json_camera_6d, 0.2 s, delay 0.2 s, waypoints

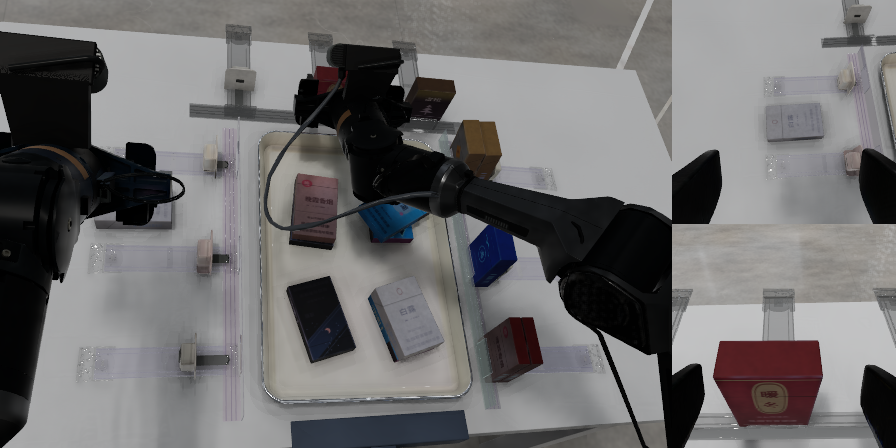R 10 -181 821, -15 -55 82, 98 3 20, 82. L -204 -48 507, -19 -21 96, 98 6 21, 72. Camera 719, 21 -45 -87
{"right": {"position": [0.010, -0.181, 0.821], "rotation": [0.132, -0.835, -0.534, 0.979, 0.027, 0.200], "gripper": 0.082}, "left": {"position": [-0.204, -0.048, 0.507], "rotation": [0.100, -0.975, -0.198, 0.976, 0.057, 0.208], "gripper": 0.072}}

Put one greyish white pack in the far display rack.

{"right": {"position": [0.030, -0.149, 0.751], "rotation": [0.139, -0.892, -0.430, 0.968, 0.030, 0.250], "gripper": 0.082}, "left": {"position": [-0.196, -0.042, 0.517], "rotation": [0.105, -0.975, -0.196, 0.977, 0.064, 0.205], "gripper": 0.077}}
